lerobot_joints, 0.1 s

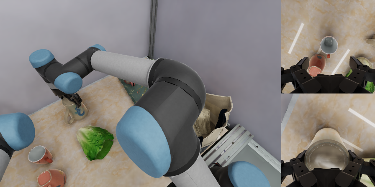R joints -164 -48 66 -108 -90 76, 689 34 116, 0 0 -100, -86 -51 0, 78. L joints -200 -82 100 -109 -90 -50, 548 251 218, 1 0 -100, 51 -86 1, 85. Camera 150 1 757, 48 -35 -81, -60 -80 0
{"right_j1.pos": -163.8, "right_j2.pos": -48.3, "right_j3.pos": 66.5, "right_j4.pos": -108.2, "right_j5.pos": -90.1, "right_j6.pos": 75.6, "right_grip.pos": 92, "left_j1.pos": -199.5, "left_j2.pos": -81.9, "left_j3.pos": 100.2, "left_j4.pos": -108.7, "left_j5.pos": -90.2, "left_j6.pos": -50.2, "left_grip.pos": 100}

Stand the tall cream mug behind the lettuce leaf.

{"right_j1.pos": -163.8, "right_j2.pos": -48.3, "right_j3.pos": 66.5, "right_j4.pos": -108.2, "right_j5.pos": -90.1, "right_j6.pos": 75.6, "right_grip.pos": 50, "left_j1.pos": -199.5, "left_j2.pos": -81.8, "left_j3.pos": 100.1, "left_j4.pos": -108.5, "left_j5.pos": -90.2, "left_j6.pos": -50.2, "left_grip.pos": 100}
